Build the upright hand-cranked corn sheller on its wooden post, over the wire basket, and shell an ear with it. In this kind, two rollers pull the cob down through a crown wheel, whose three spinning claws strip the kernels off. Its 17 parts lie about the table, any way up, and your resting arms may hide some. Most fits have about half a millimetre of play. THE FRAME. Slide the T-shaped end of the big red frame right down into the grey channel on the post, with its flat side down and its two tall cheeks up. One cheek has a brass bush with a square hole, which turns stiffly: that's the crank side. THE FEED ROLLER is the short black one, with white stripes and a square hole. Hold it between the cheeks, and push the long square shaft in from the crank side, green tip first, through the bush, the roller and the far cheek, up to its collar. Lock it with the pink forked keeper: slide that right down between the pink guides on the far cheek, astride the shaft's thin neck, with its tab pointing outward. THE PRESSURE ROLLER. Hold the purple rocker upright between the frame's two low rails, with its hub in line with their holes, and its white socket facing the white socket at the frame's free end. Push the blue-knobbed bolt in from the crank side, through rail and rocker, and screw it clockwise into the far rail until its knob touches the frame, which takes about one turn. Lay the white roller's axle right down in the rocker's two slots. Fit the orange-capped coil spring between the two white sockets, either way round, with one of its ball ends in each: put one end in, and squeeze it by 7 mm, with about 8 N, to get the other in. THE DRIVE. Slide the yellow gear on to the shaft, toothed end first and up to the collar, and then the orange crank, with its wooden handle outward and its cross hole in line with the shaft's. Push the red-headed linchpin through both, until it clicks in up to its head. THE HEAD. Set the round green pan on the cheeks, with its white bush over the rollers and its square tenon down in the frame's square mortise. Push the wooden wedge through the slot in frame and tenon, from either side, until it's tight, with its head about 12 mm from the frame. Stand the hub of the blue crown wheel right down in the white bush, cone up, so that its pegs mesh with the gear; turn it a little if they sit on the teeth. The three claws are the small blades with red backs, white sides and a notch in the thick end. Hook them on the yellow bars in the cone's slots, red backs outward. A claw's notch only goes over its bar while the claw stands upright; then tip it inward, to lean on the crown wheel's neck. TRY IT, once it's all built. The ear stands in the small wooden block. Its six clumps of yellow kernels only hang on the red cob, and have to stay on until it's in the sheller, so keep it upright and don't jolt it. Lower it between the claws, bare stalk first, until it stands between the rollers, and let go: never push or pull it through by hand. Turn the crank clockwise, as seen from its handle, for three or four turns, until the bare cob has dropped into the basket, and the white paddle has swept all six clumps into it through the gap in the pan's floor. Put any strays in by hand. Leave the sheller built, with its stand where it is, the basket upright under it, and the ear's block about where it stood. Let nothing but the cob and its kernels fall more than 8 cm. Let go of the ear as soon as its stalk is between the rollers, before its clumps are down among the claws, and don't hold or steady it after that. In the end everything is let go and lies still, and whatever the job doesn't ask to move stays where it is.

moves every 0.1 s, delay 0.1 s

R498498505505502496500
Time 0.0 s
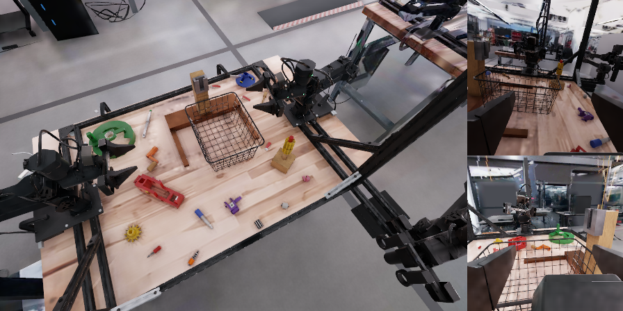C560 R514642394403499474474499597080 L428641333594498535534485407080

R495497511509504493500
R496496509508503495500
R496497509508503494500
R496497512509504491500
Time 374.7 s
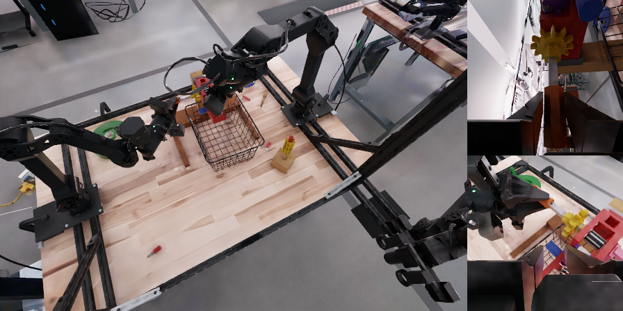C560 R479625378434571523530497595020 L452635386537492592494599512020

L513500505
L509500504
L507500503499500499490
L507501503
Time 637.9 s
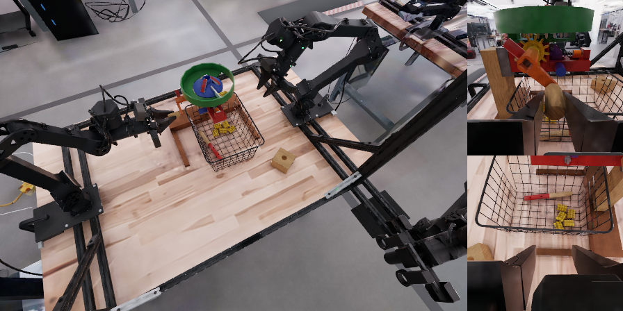C560 R525641399448581474453498588036 L451644376590508543543503410019

L496506508
L497504507
L498501504
L498500503
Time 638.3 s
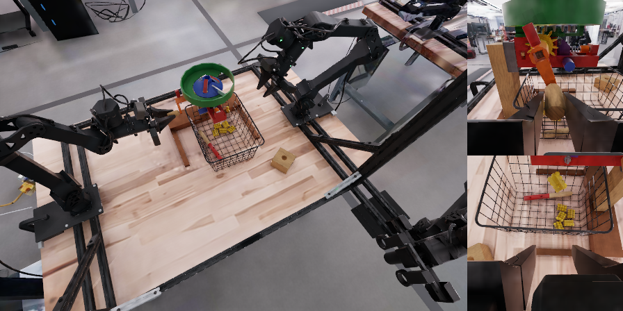C560 R525641399448581474453498588036 L449647379590508543543502410019

L498501504
L498501505
L498501505
L498501504
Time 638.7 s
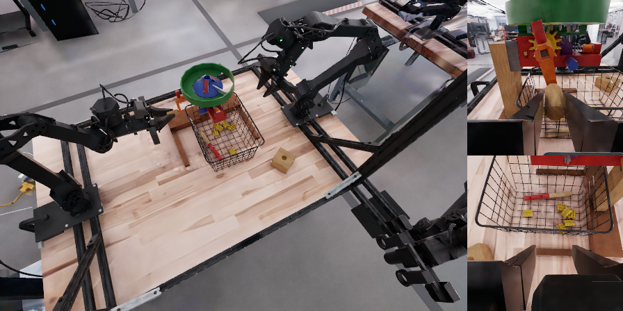C560 R525641399448581474453498588036 L448647380590508542542502409019

L498500504
L499500502
hold
hold
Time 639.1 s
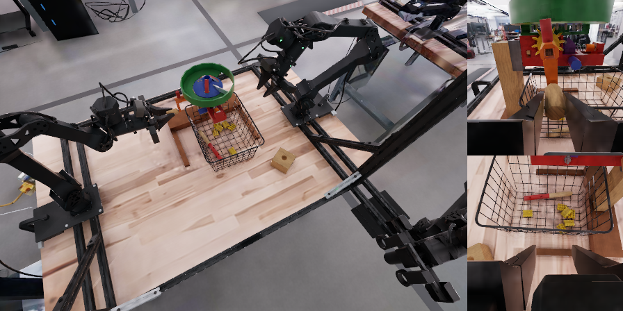C560 R525641399448581474453498588036 L448647382590508542542502409019

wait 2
L500500500500500500518
L500500500500500500518
L500500500499500500515
L500498500
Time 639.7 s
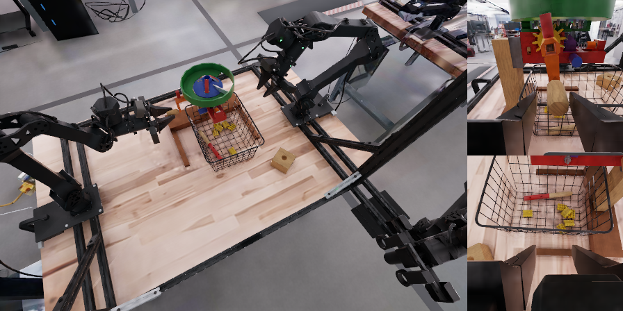C560 R525641399448581474453498588036 L448648382590509542542502409033

L501497500
L501498500
hold
hold
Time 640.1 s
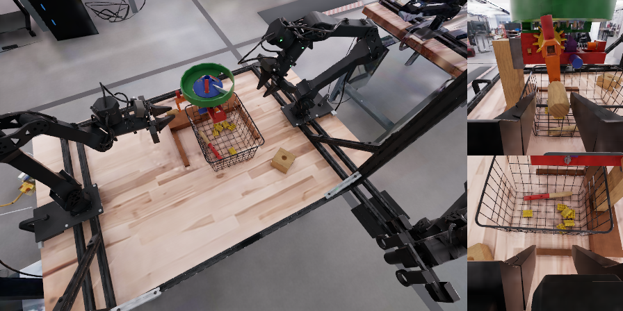C560 R525641399448581474453498588036 L448648382590509542542502409035

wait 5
L491501497
L482500492
L478504488500501501500
L478508486500502502500
L490520486498505506500
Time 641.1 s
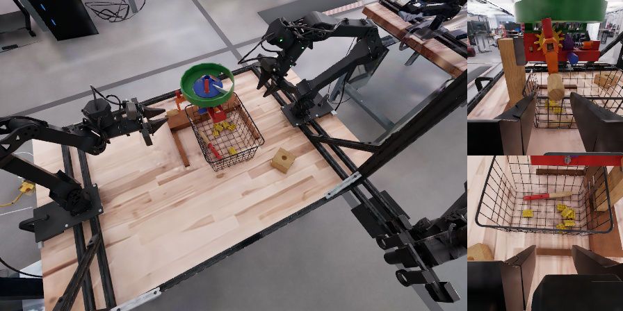C560 R525641399448581474453498588036 L441648379590509542542502409035

L501531487496507510500
L505523491497506508500
L505524492497506507500
L507526491497507507500
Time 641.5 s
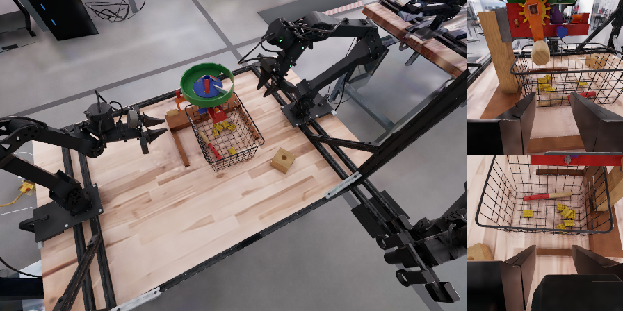C560 R525641399448581474453498588036 L440657374592520534535502406035

L507528489497507508500
L504515494499504505500
L503512495499503504500
L503514493498504504500
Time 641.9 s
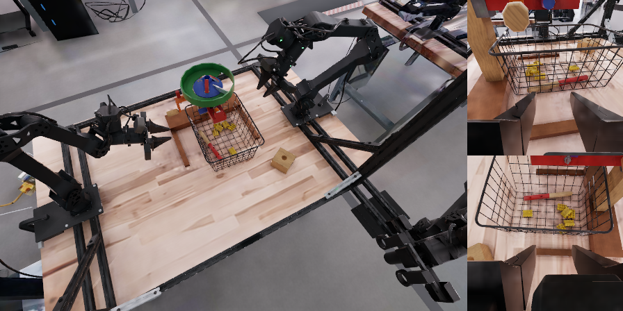C560 R525641399448581474453498588036 L442666371592529527528502404035

L503514493498504503500
L502511494499503503500
L502509495499503503500
L501508496499502502500
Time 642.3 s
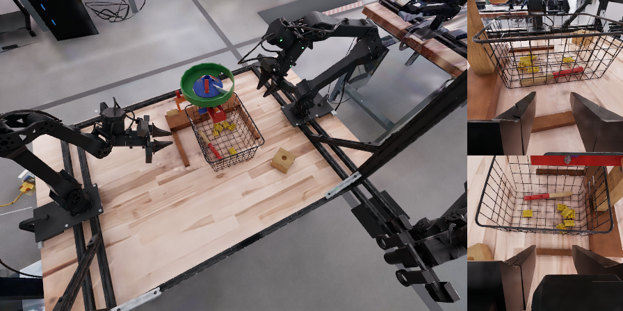C560 R525641399448581474453498588036 L443670369592533522523500403035

L501506497499502501500
L500506497
L501506497499501502500
L501506497
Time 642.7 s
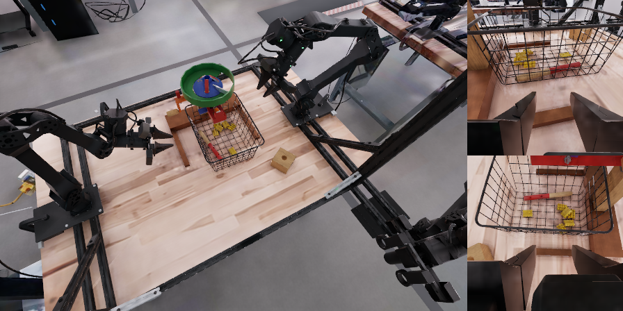C560 R525641399448581474453498588036 L443672368592535520521500402035

L501505498499502502500
L501503499
hold
hold
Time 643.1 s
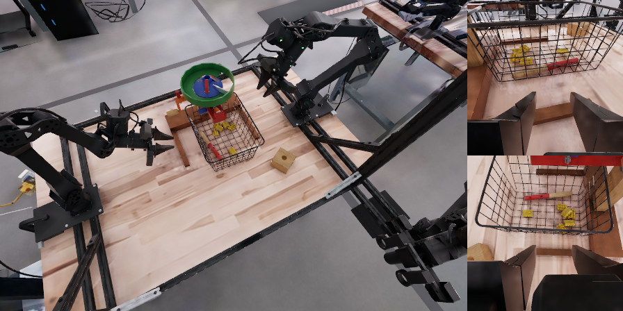C560 R525641399448581474453498588036 L444674367591537518519499402035

hold
hold
hold
hold
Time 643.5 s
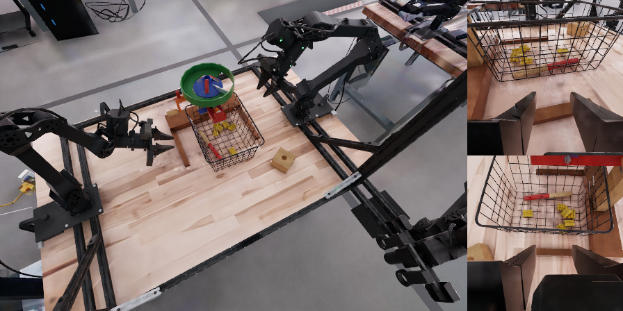C560 R525641399448581474453498588036 L444674367591537518519499402035

hold
hold
hold
hold
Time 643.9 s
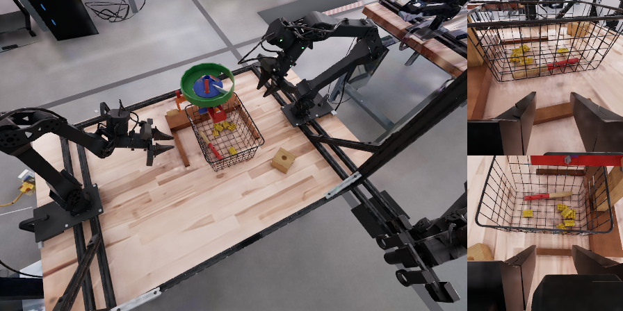C560 R525641399448581474453498588036 L444674367591537518519499402035

hold
hold
hold
hold
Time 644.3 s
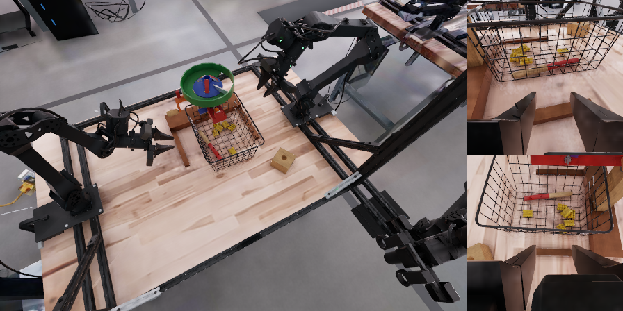C560 R525641399448581474453498588036 L444674367591537518519499402035

done
